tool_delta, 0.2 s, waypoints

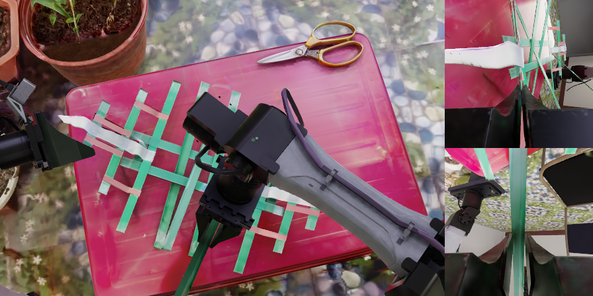R -19 831 111, -28 91 -31, 88 12 -45, 15. L -240 937 275, 87 29 39, 39 -89 -21, 2. Camera 1036, 0 96 28, 100 0 0

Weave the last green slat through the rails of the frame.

R519502520502501499485 L500501500499500500498
